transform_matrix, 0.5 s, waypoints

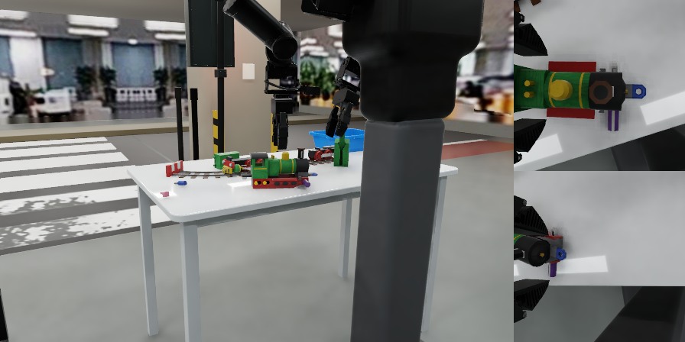R 288 -22 164, -13 41 -90, -98 9 18, 49. L 319 175 135, 1 -2 -100, -94 35 -1, 67. Camera -729 828 344, 86 -46 -23, -47 -88 0
right matrix: -0.159 -0.979 -0.128 0.288 -0.908 0.094 0.408 -0.022 -0.387 0.181 -0.904 0.164; gripper: 0.049
left matrix: -0.348 -0.938 0.007 0.319 -0.937 0.348 -0.018 0.175 0.014 -0.013 -1.000 0.135; gripper: 0.067

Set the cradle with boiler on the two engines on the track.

right matrix: -0.158 -0.979 -0.129 0.288 -0.909 0.093 0.407 -0.022 -0.386 0.182 -0.904 0.164; gripper: 0.050
left matrix: -0.357 -0.934 -0.004 0.315 -0.934 0.357 -0.010 0.174 0.011 0.000 -1.000 0.066
